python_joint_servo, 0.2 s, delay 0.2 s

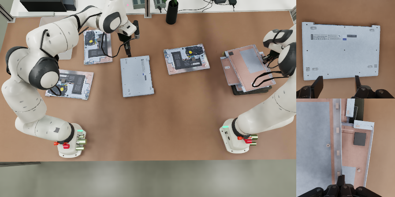R joints 11 12 -41 -135 9 143 -49, 436 -790 131, -1 -2 -100, 23 -97 2, 1. L joints -16 23 -23 -96 -4 111 49, 475 133 245, -24 -8 -97, -96 -11 25, 56. Camera -151 20 1221, 31 0 -95, -3 -100 -1
right.servo_j([0.193, 0.204, -0.710, -2.354, 0.164, 2.504, -0.851])
right.gripper.move(0.001)
left.servo_j([-0.283, 0.409, -0.398, -1.674, -0.072, 1.939, 0.856])
left.gripper.move(0.056)

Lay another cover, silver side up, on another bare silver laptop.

right.servo_j([0.285, 0.029, -0.678, -2.442, 0.014, 2.464, -0.885])
right.gripper.move(0.000)
left.servo_j([-0.260, 0.412, -0.405, -1.671, -0.219, 1.962, 0.787])
